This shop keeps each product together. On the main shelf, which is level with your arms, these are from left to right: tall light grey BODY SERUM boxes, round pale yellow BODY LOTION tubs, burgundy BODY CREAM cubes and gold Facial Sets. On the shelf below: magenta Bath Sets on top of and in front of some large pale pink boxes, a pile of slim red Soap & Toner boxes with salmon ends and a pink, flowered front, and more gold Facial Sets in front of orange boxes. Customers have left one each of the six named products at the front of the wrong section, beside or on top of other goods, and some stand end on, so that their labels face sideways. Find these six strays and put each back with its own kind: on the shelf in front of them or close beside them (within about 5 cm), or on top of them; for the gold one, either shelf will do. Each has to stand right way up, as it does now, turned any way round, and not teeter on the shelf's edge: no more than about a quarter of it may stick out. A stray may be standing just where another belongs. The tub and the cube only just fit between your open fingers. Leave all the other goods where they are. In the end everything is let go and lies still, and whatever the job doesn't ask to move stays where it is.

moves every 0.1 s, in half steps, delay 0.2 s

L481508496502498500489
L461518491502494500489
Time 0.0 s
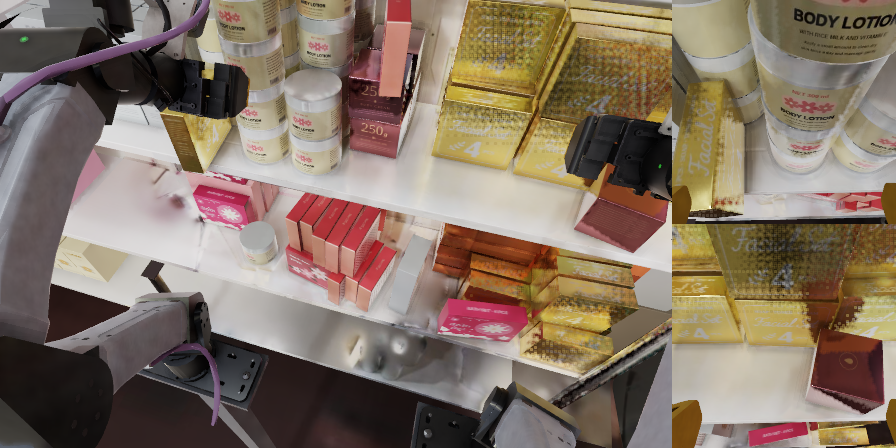C552 R585577334526553581595498470093 L457579371524555580596499472093

L441526483504492499494
L435522478508496500500
L463508482510504500500
L476510485512508499500
L485512487512510499500
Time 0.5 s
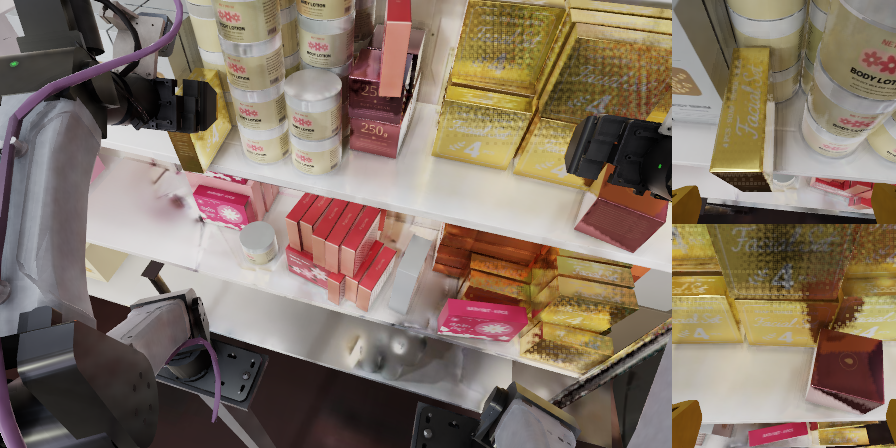C552 R585577334526553581595498470093 L442585368513556582599498485083

L478514487512508499500
L479504491515506501500
L495500503515510503500
L503498512515512503500
L506496517513510503500
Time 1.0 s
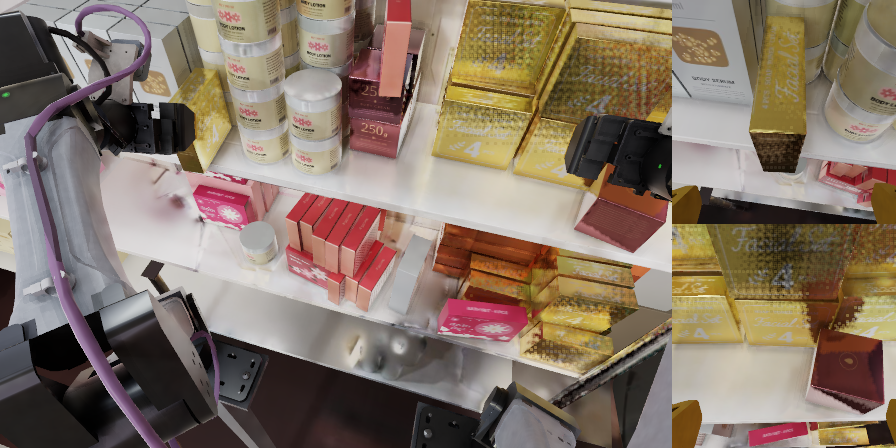C552 R585577334526553581595498470093 L437591365514556582599496486083

L504494518513508501500
L500496518511506502500
L500500518510506500500
L500502518508506500500
L502498516508506500500
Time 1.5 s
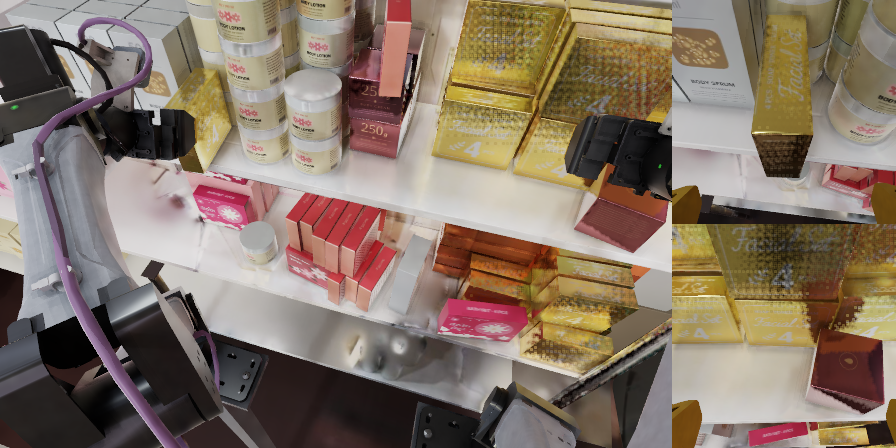C552 R585577334526553581595498470093 L436593367515553583599498484083

L505494513508506500500
L505490511508506500500
L506492509508506500500
L506492507506504499500
L506492507506504499500
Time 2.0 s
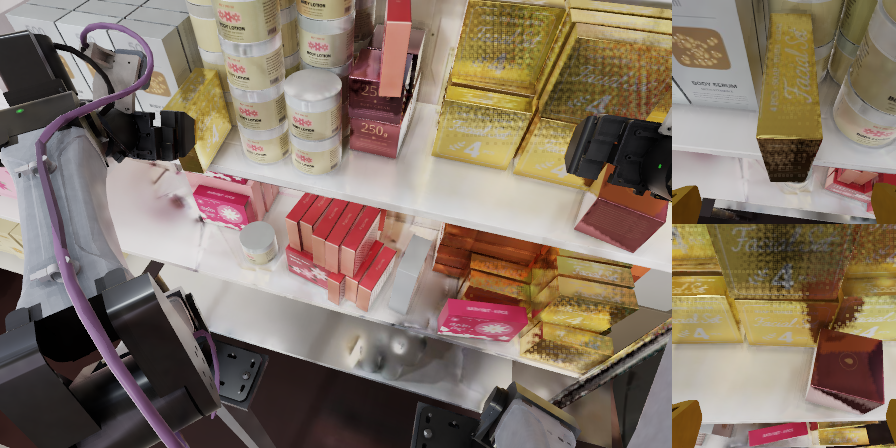C552 R585577334526553581595498470093 L436594368515553584599498484083

L505492505506504499500
L505494503
L502496501
hold
hold
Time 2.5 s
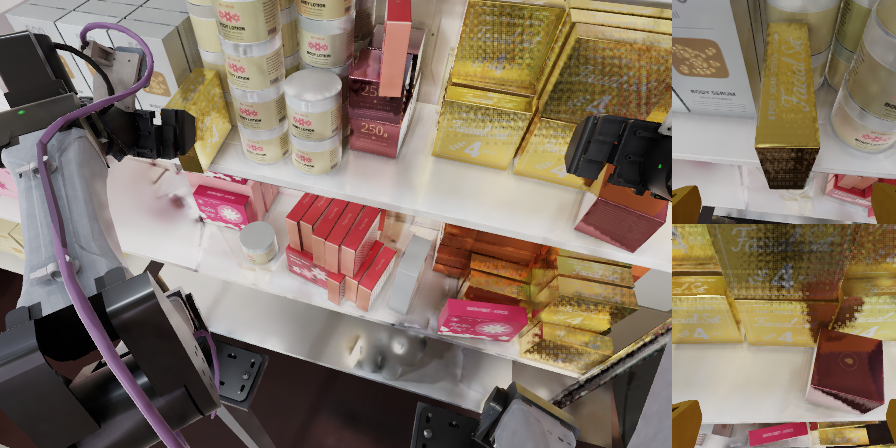C552 R585577334526553581595498470093 L436593369516550585598498482083

hold
hold
L504514518
L509528537498502500500
L509540555
L500538562
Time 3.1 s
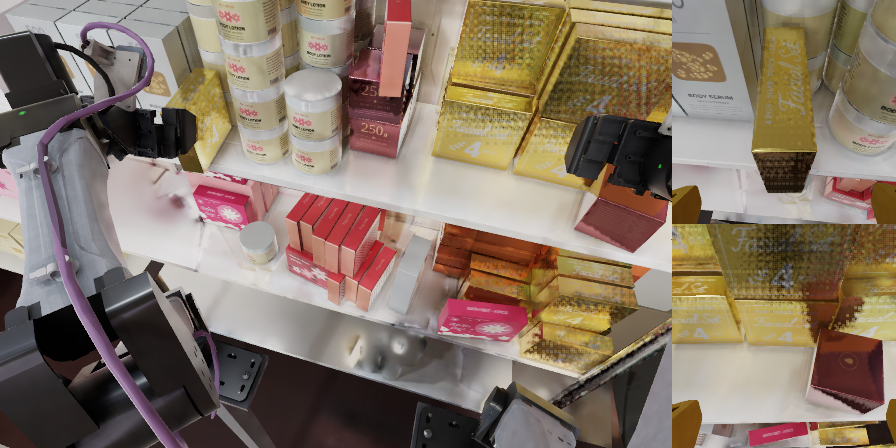C552 R585577334526553581595498470093 L438594371519549585598498479083

L492532560501490504500
L485514541504488507500
L484502537508488506500
L486504534506490507500
L489512533501492506500
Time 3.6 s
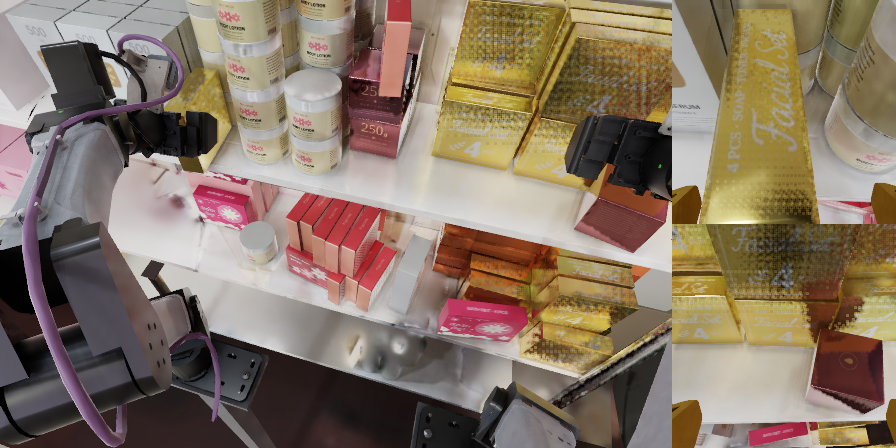C552 R585577334526553581595498470093 L441601380521551583597496477083

L490516529499492504500
L489512523501492504500
L489510521501492504500
L491510521501492504500
L491512523501492504500
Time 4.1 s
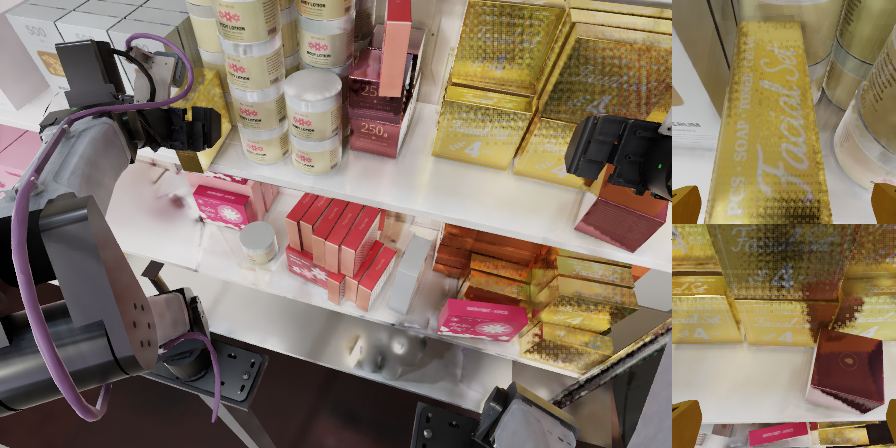C552 R585577334526553581595498470093 L441603385521550584597497478083

L492510518499492504500
L489508513499492504500
L487504507499492504500
L487502505499492504500
L489504505499492504500
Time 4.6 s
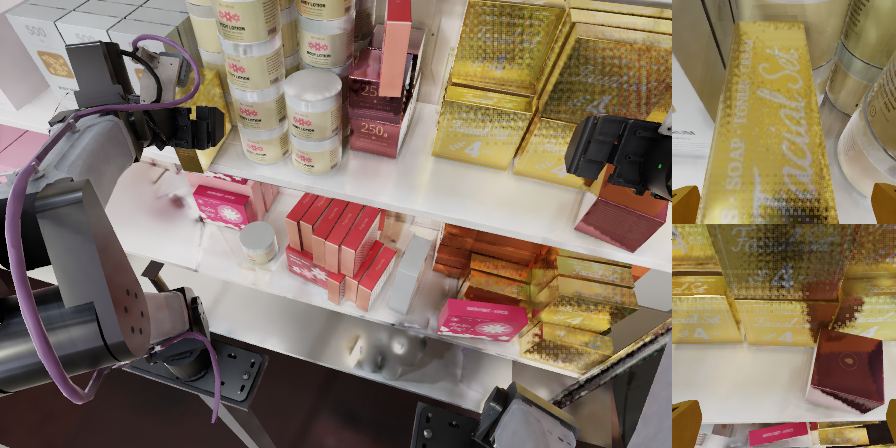C552 R585577334526553581595498470093 L441605387521550584597497478083

L489504505499494504500
L491502504501494504500
L495502503
L496502501
hold
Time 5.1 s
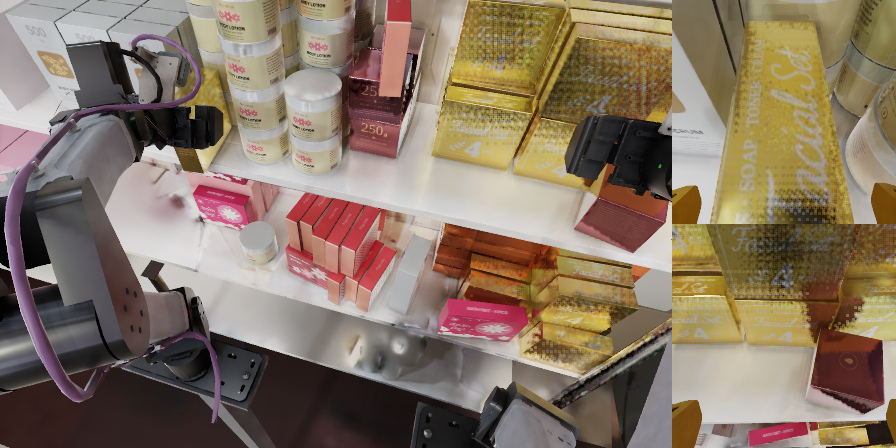C552 R585577334526553581595498470093 L440605387517550585598499481083

hold
hold
hold
hold
L500500500500502500460
L502498500500502500460
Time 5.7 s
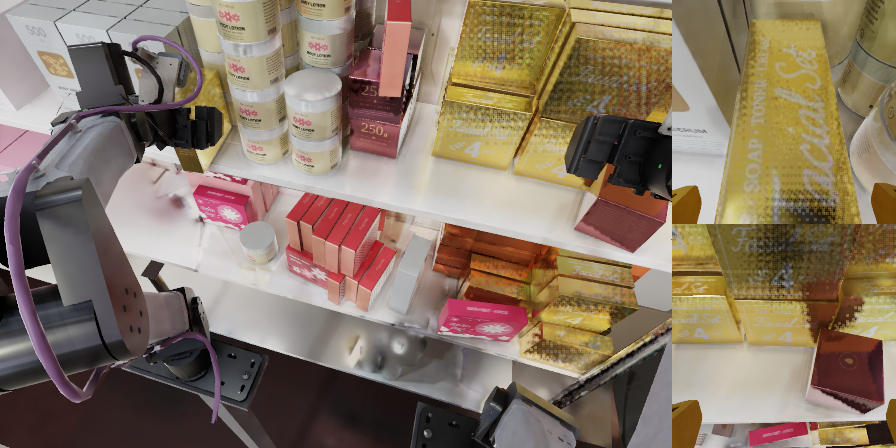C552 R585577334526553581595498470093 L440605387517551585598499481083

L502498500500502500460
L502498500500502500478
L500498500500500500481
L500500500500500500481
L502498500500500500481
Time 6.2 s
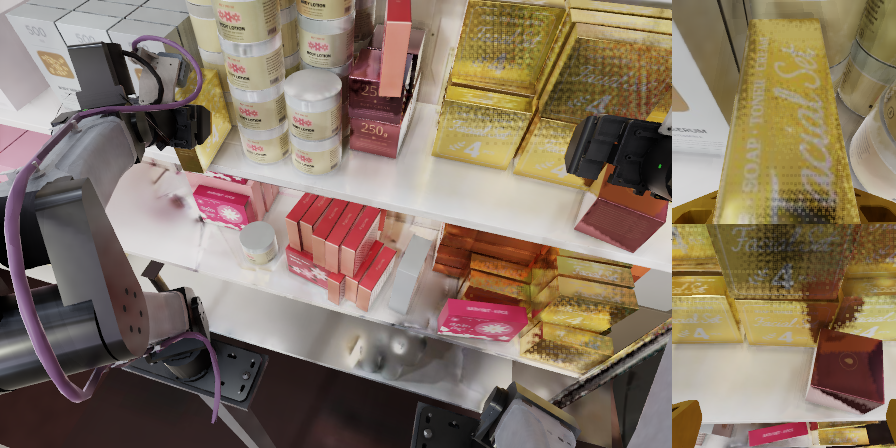C552 R585577334526553581595498470093 L440605387517551585598499481042

L500474500
L500446500
L500448500
L500452502
L499462506506500501490
L497464507507500503490
L496460511511500504490
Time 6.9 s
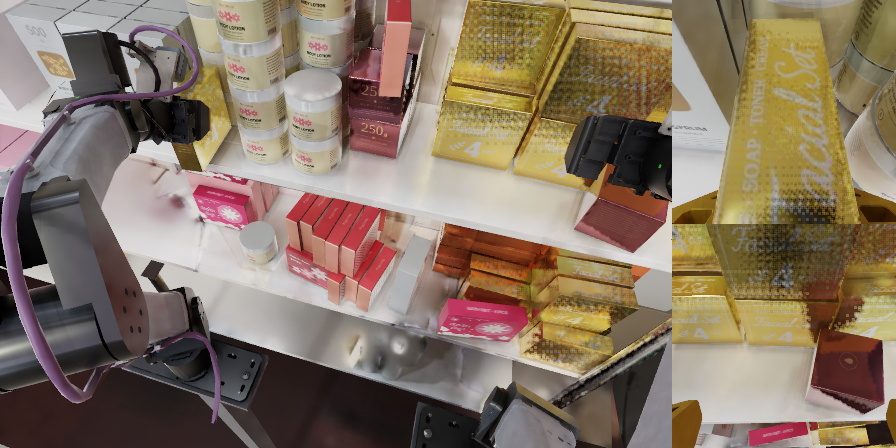C552 R585577334526553581595498470093 L440604386517554582598497481042

L496456511511500504490
L496460511511500504490
L498470509509500502490
L499484504
L500494502
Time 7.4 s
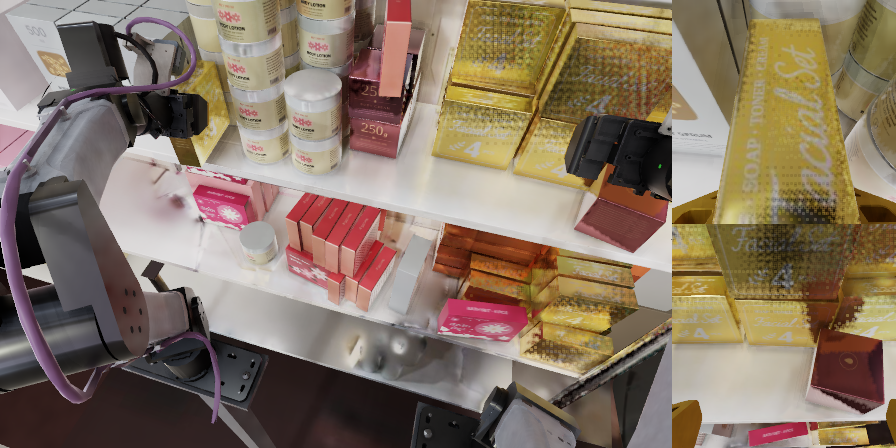C552 R585577334526553581595498470093 L440600387517552584598498481042

L500494502
L500496502
L500496502
L500496502
L500496502
L500496502
L500496502
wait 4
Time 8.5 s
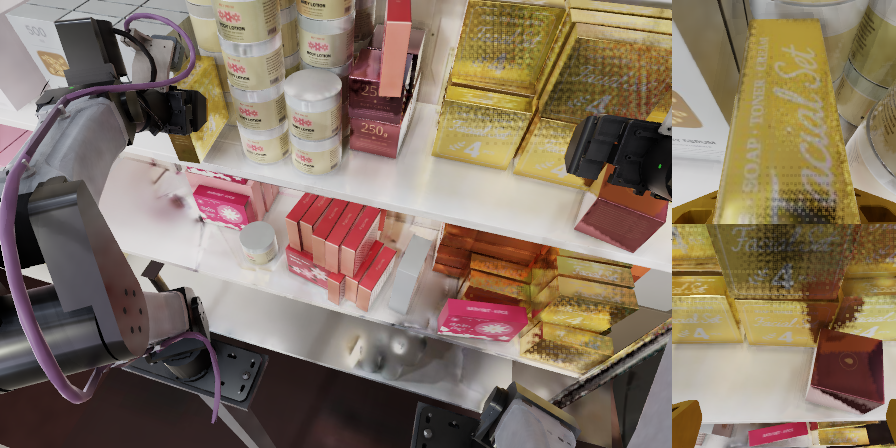C552 R585577334526553581595498470093 L440599388517551584598498481042

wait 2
L497496488
L495492481
L495490472500502500490
L498490466
L499496461496506499490
L502500458494508499490
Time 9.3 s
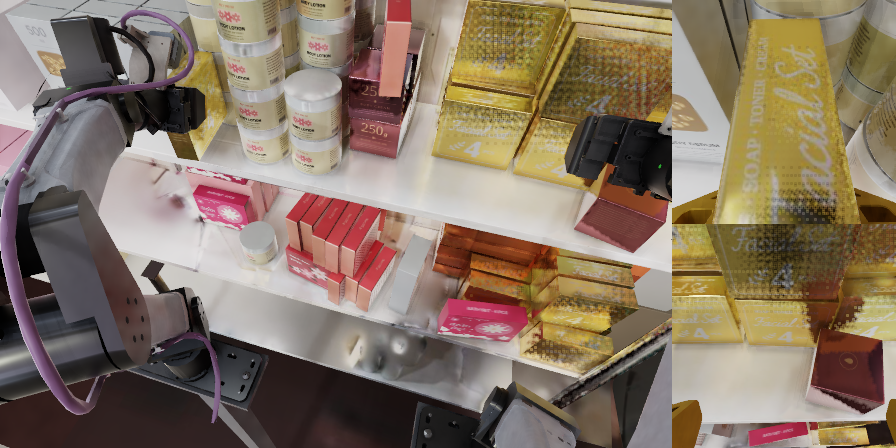C552 R585577334526553581595498470093 L439596386516549586598500482042

L506502457491508498490
L508500455491510498490
L509496453493510497490
L511492450494510499490
L517488441494512499490
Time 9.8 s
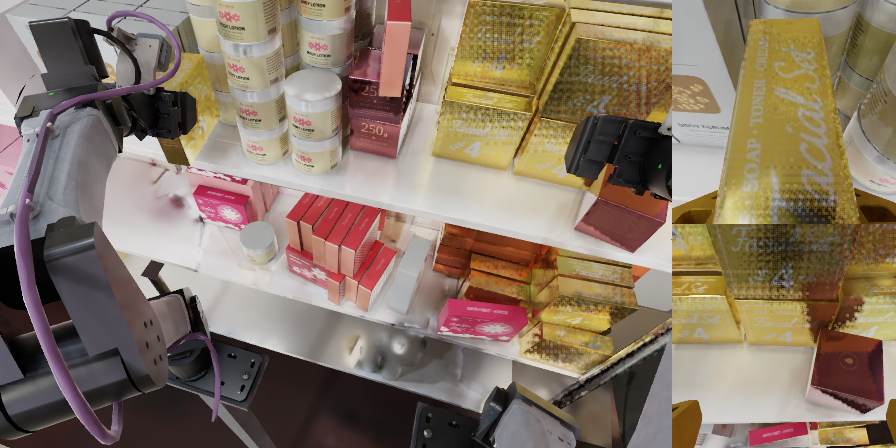C552 R585577334526553581595498470093 L438595380516550585598500482042

L522486435493514497490
L530486427493514497490
L539490421491516496490
L549494421489518496490
L551498422488520495490
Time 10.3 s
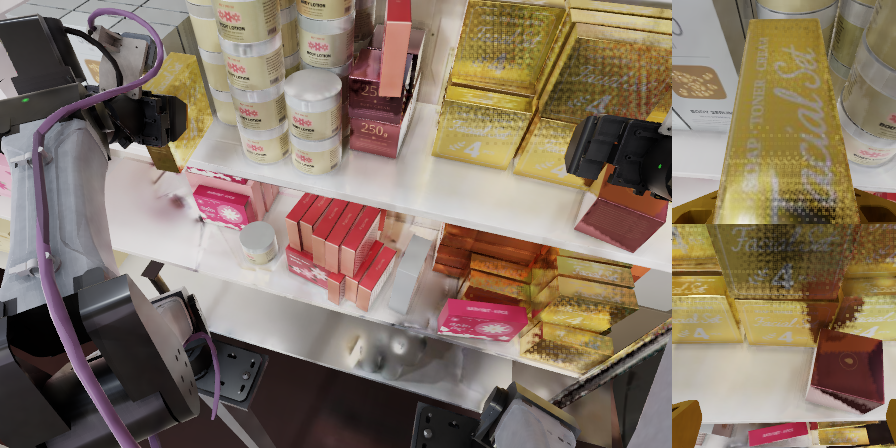C552 R585577334526553581595498470093 L439589370516549586598502480042

L554504425486520493490
L556506425486520493490
L564506423484522492490
L570504422486524491490
L580502423484530492490
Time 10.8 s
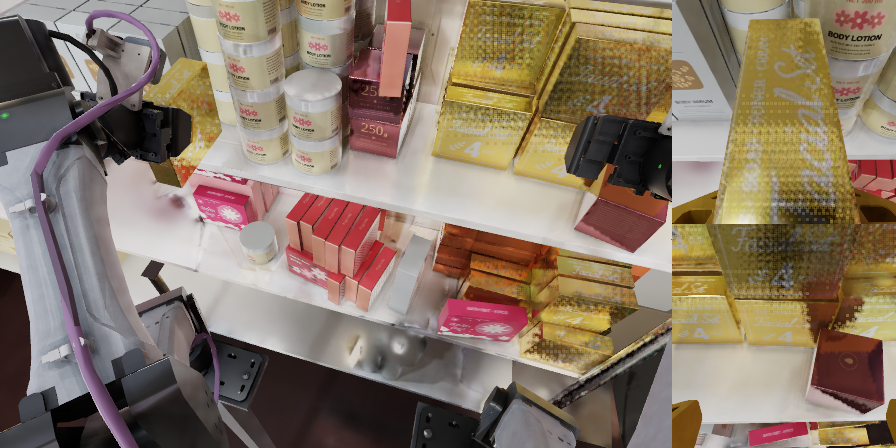C552 R585577334526553581595498470093 L446585358521550584596504473042

L590502427483536490490
L571508444483530490490
L570510457481534490490
L578510463481538490490
L592504462483544490490
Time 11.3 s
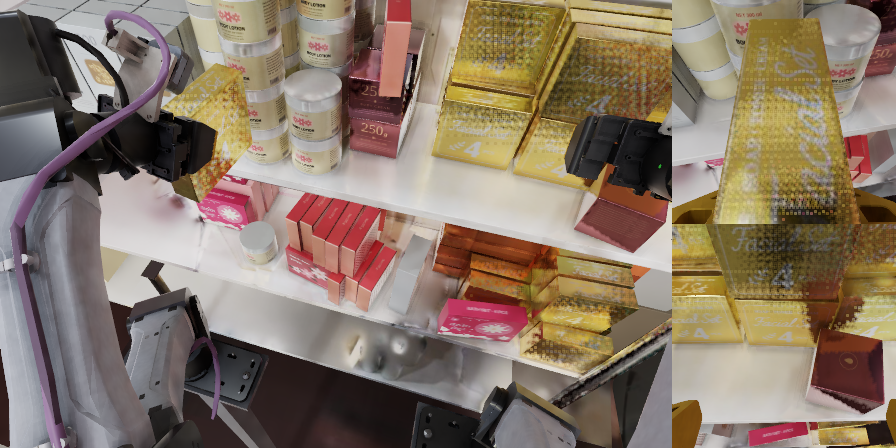C552 R585577334526553581595498470093 L458581348534551579591504458042

L586504463483538490490
L571506477486526493490
L566502491492520494490
L568500509497516495490
L570504527499510496490
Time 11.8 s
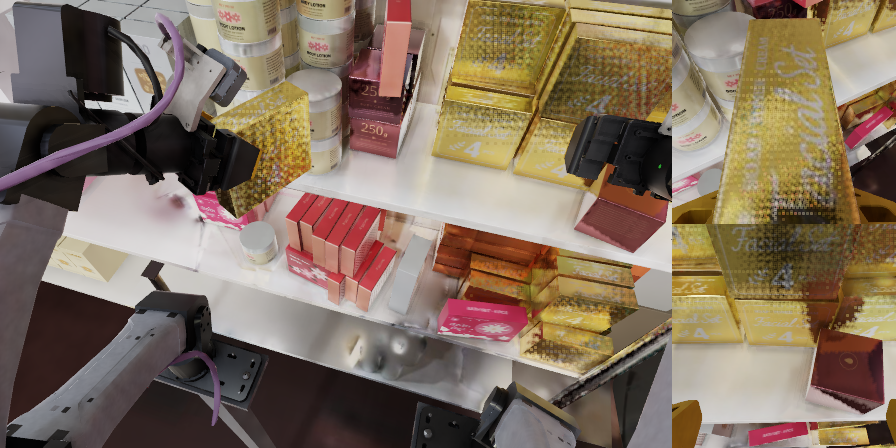C552 R585577334526553581595498470093 L478580339562552559570499428042

L553512535496502499490
L557520542496498501490
L563522541496498501490
L578520535500502500490
L556518530
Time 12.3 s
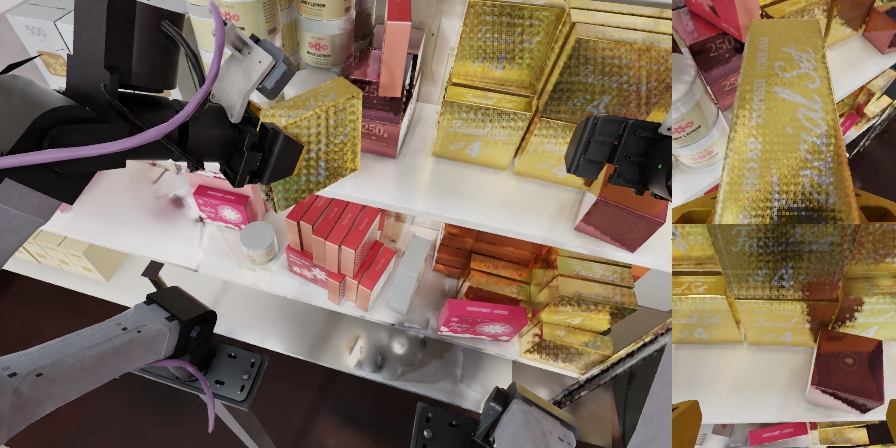C552 R585577334526553581595498470093 L492578340570549551560498420042

L557518532500498500490
L563518530502498501490
L577518529502502501490
L586520525502504500490
L585520531504500499490
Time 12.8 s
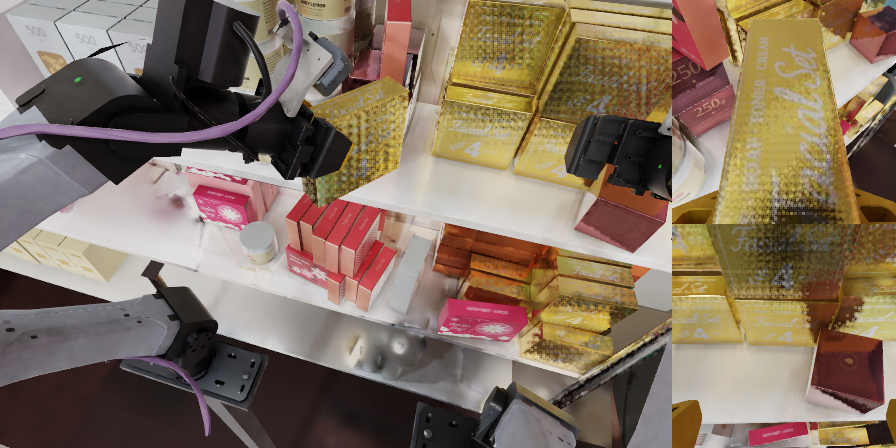C552 R585577334526553581595498470093 L506579342574549545553497415042

L587518531506500499490
L561506524507498496490
L562508526505496497490
L567510529505496497490
L582516532505500497490
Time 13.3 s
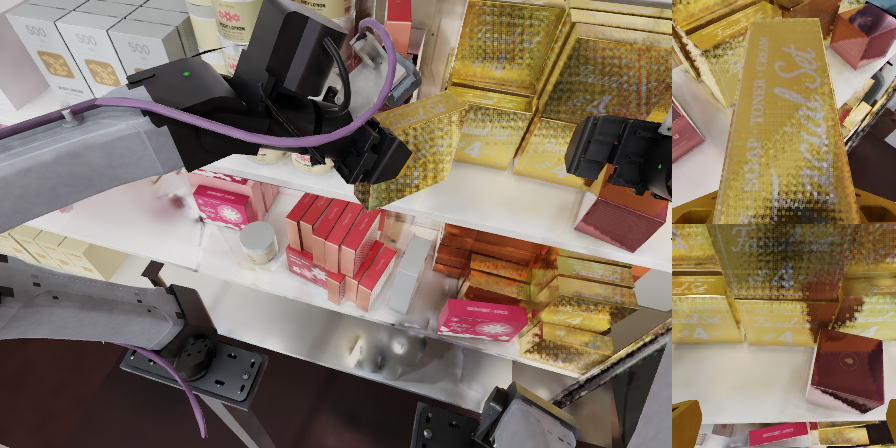C552 R585577334526553581595498470093 L522584345576550542549498413042

L562508526505498497490
L561506531507498494490
L566502534508498492490
L566506536506500492490
L570520537505500497490
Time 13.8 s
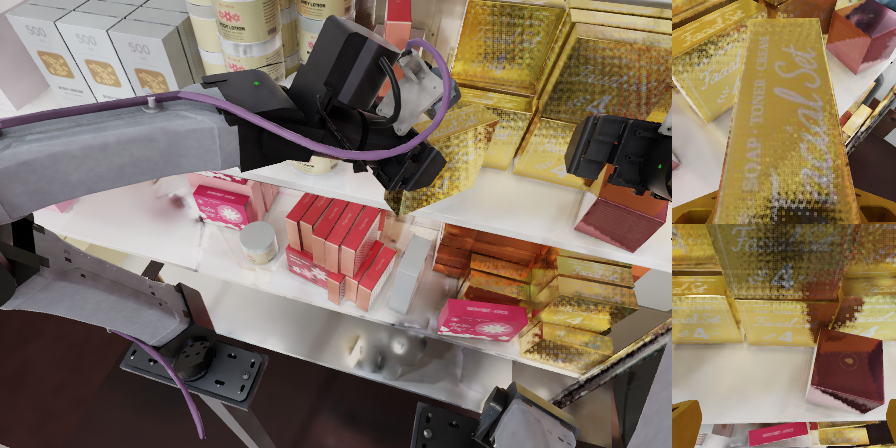C552 R585577334526553581595498470093 L534589348576551539547498412042

L570524537503502497490
L572522536505502495490
L568520537505504495490
L547508526505502495490
L543504525505504495490
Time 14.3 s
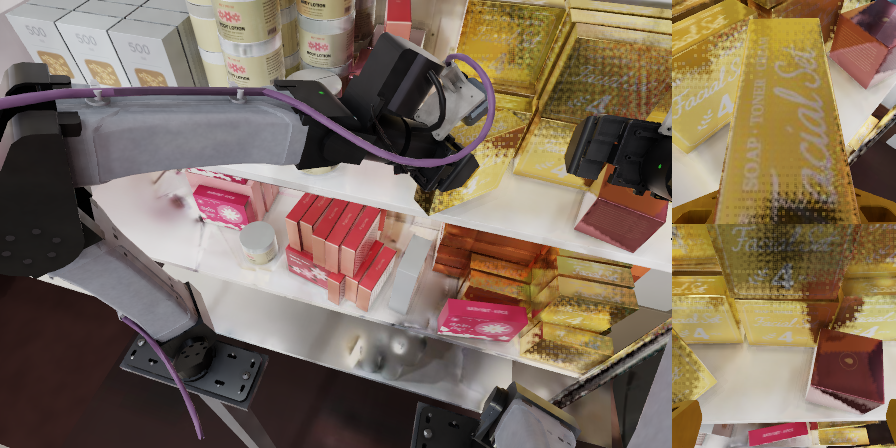C552 R585577334526553581595498470093 L547598354576552539546498411042

L538502522505504495490
L538504520503504497490
L526514516
L515520511
L510518508
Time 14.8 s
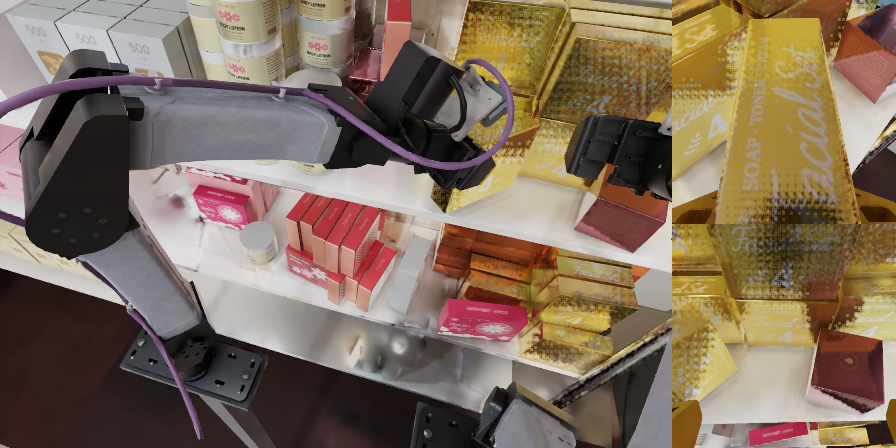C552 R585577334526553581595498470093 L553600357577551539546498411042

L508522506
L505532505
L503542503
L501552504499504504490
L500558502497504507490
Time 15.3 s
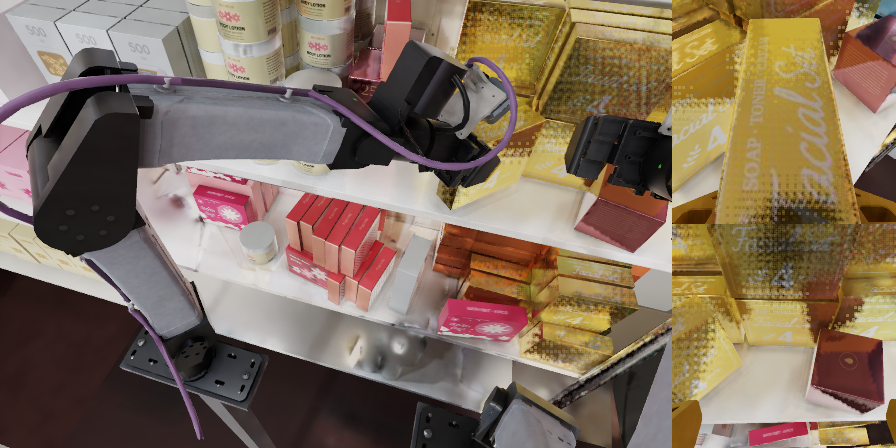C552 R585577334526553581595498470093 L554598358579547539546498411042

L500554502497504507490
L500544502499502506490
L499536502499502506490
L499534502499502506490
L497536503499502506490
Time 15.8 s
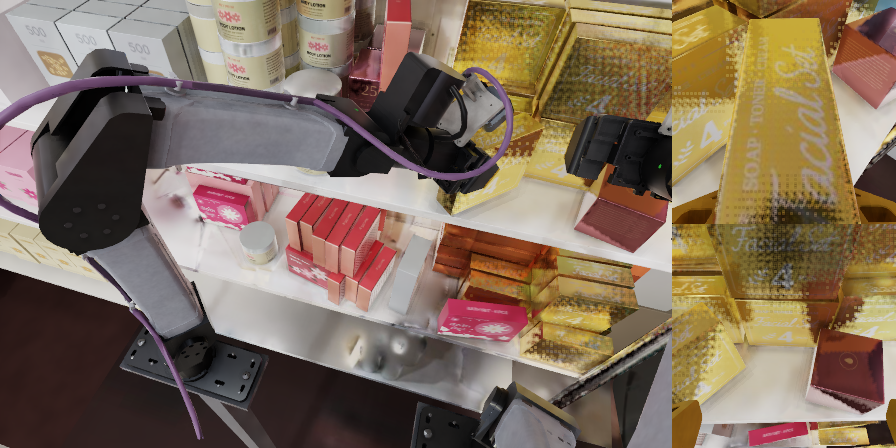C552 R585577334526553581595498470093 L554601357579547539545497411042

L499536502499502506490
L498534500500502508490
L500524498499502506490
L498510500
L498504499
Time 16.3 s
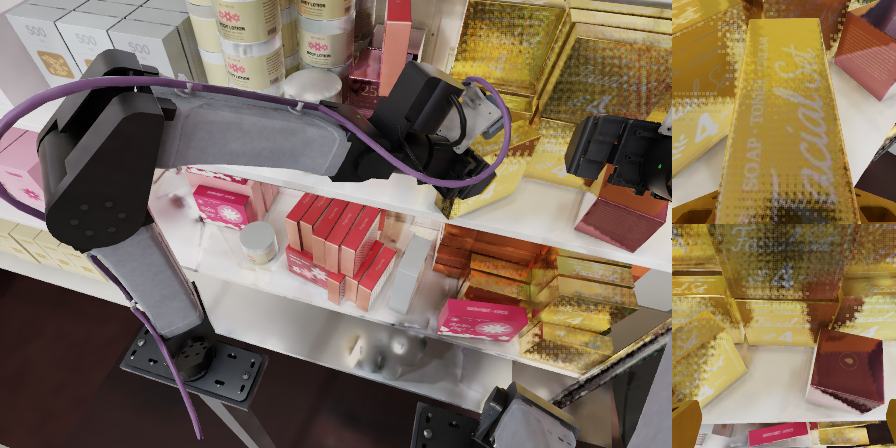C552 R585577334526553581595498470093 L555605357578549538544498410042

L498504499
L498504500
L498504500
L498504500
L498504500
L498504500
L498504500
L498504500
L498504500
L498504500
L498504499
L498504500
L498504500
L498504499
L498504499
L500500500498500500540
L500496500498500500540
L481486490499500502532
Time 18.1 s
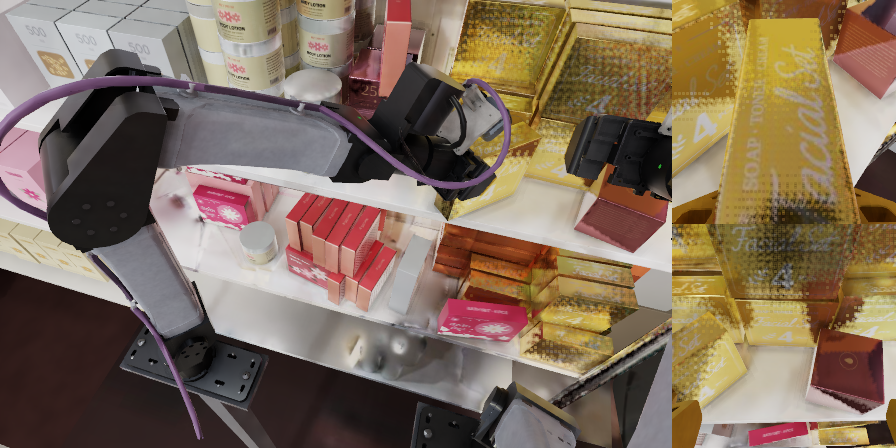C552 R585577334526553581595498470093 L555605357579549538544499410053

L460476481499500502506
L442464473
L428456466
L427464462497498505500
L428488457496494507500
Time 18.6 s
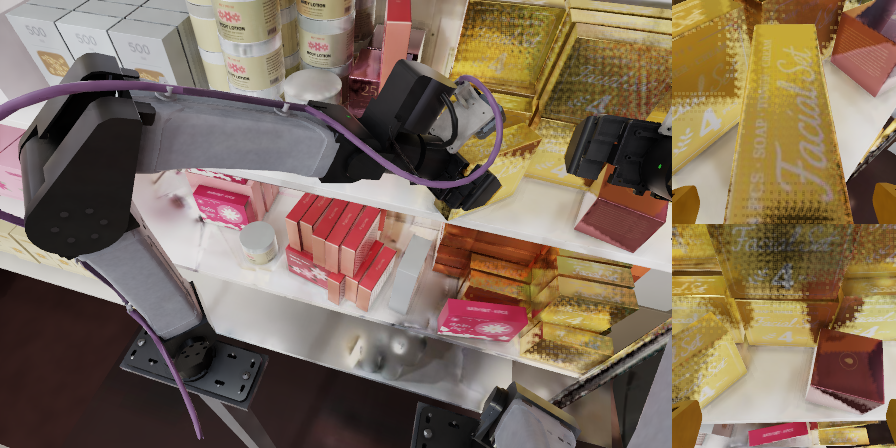C552 R585577334526553581595498470093 L550600355580547538544499410085

L441534450493488512500
L452570446491480514500
L467568456493478512500
L473564463496474509500
L477546473500468500500
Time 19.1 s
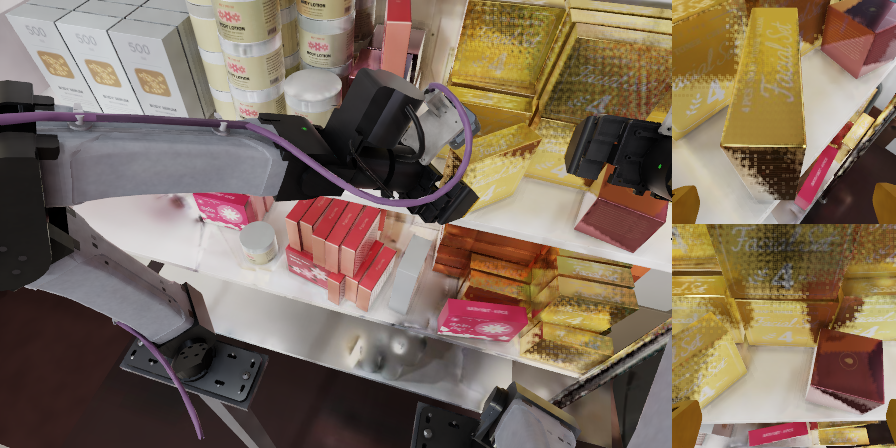C552 R585577334526553581595498470093 L541605345577551539546498411085

L478544468503464497500
L478548468503464495500
L478550478504460493500
L478556485504460493500
L483540498505466495500
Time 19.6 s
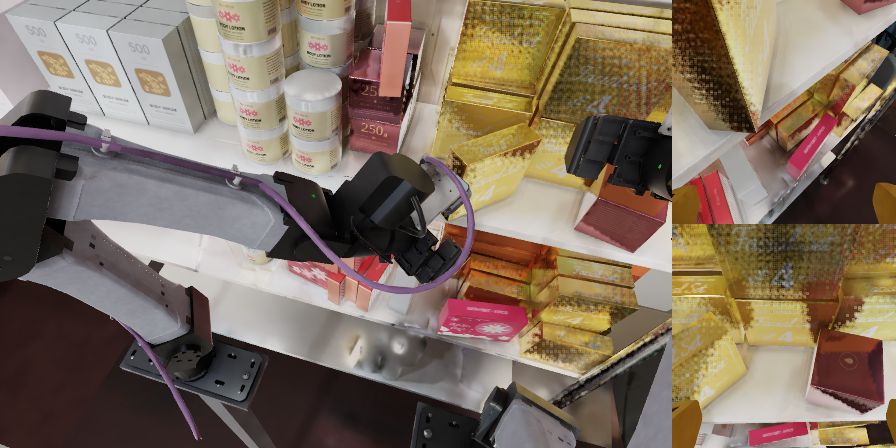C552 R585577334526553581595498470093 L538619335570553547556500417085

L486550510503466497500
L488556517503466497500
L487576515503466497500
L486560510504472499500
L488554517503472497500
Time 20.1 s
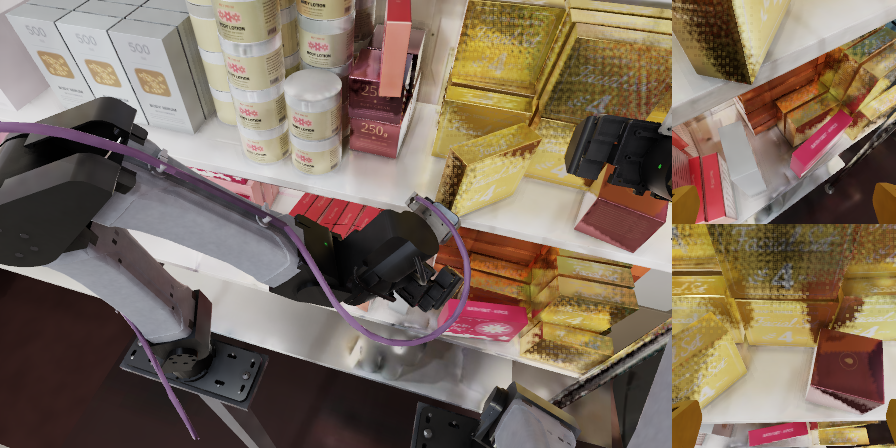C552 R585577334526553581595498470093 L537632333563553557568500426085

L491552523504472493500
L490572525505470497500
L484564520504474499500
L487558522505474497500
L489556523507474494500
